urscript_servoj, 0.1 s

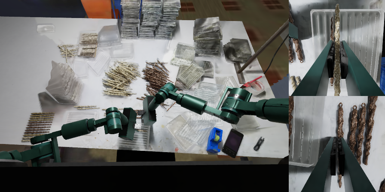R joints -61 99 47 -43 27 58 -45, 341 13 27, 0 28 -96, 100 5 1, 5. L joints 66 95 -29 -74 -25 74 23, 254 55 55, -3 -28 -96, -99 12 -1, 9. Torso joints 15. Base. Camera 59 1 874, 46 0 -89, -1 -100 -1
servoj([-1.0598, 1.7297, 0.8131, -0.7527, 0.4692, 1.0132, -0.7875]) # right
rq_move(240) # right
servoj([1.1510, 1.6638, -0.5072, -1.2851, -0.4286, 1.2948, 0.4045]) # left
rq_move(228) # left
set_torso([0.015])
set_base([0.000, 0.000, 0.0000])

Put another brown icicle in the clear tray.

servoj([-1.0519, 1.7426, 0.8233, -0.7145, 0.4668, 1.0055, -0.8024]) # right
rq_move(192) # right
servoj([1.1517, 1.6644, -0.5012, -1.2576, -0.4285, 1.2636, 0.4045]) # left
rq_move(255) # left
set_base([0.000, 0.000, 0.0003])
